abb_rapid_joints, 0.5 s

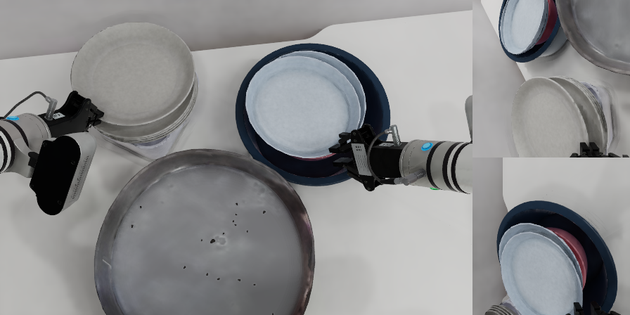R joints 93 80 -53 87 -69 -40 141, 422 -134 140, 41 47 -78, -83 -18 -54, 14. L joints -79 -74 37 -55 121 31 18, 524 208 162, 48 -40 -78, -61 49 -63, 4. Camera 167 54 939, 32 -5 -95, -14 -99 0
T_ROB_R: MoveAbsJ [92.5,80.4,-53.4,87.4,-69.4,-39.8,141.0], vmax, fine, tool0;
T_ROB_R: g_MoveTo 14.1;
T_ROB_L: MoveAbsJ [-78.8,-73.9,36.8,-55.5,121.4,31.4,18.3], vmax, fine, tool0;
T_ROB_L: g_MoveTo 3.9;

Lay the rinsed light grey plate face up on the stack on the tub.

T_ROB_R: MoveAbsJ [91.5,83.5,-52.5,84.1,-66.6,-38.5,140.4], vmax, fine, tool0;
T_ROB_R: g_MoveTo 15.2;
T_ROB_L: MoveAbsJ [-77.9,-75.5,37.0,-54.1,121.3,31.0,18.2], vmax, fine, tool0;
T_ROB_L: g_MoveTo 0.0;
